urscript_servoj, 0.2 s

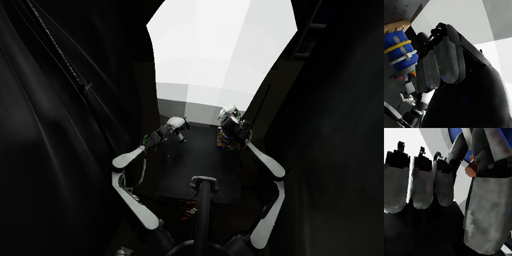R joints 3 -93 99 -50 -44 -46, 623 -150 176, -3 -1 -100, -98 -18 3, 9, tips 39 90 66, 41 55 70, 22 74 4, 36 74 -10, 49 73 -28. L joints 27 -71 96 19 -20 13, 580 117 86, -5 -75 -66, 99 -14 7, 65, tips 22 -116 86, 21 -25 89, 23 -73 23, 40 -70 13, 57 -68 2. Camera -108 38 1168, 56 4 -83, 11 -99 3
servoj([0.0601, -1.6292, 1.7319, -0.8684, -0.7704, -0.8087]) # right
rq_move(231) # right
set_thumb([0.039, 0.090, 0.066]) # right
set_index([0.041, 0.055, 0.070]) # right
set_middle([0.022, 0.074, 0.004]) # right
set_ring([0.036, 0.074, -0.010]) # right
set_little([0.049, 0.073, -0.028]) # right
servoj([0.4715, -1.2409, 1.6754, 0.3333, -0.3433, 0.2214]) # left
rq_move(78) # left
set_thumb([0.022, -0.116, 0.086]) # left
set_index([0.021, -0.025, 0.089]) # left
set_middle([0.023, -0.073, 0.023]) # left
set_ring([0.040, -0.070, 0.013]) # left
set_little([0.057, -0.068, 0.002]) # left

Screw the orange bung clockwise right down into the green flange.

servoj([0.0433, -1.6284, 1.7347, -0.8738, -0.7593, -0.7938]) # right
rq_move(255) # right
rq_move(65) # left
set_thumb([0.022, -0.115, 0.086]) # left
set_index([0.021, -0.025, 0.088]) # left
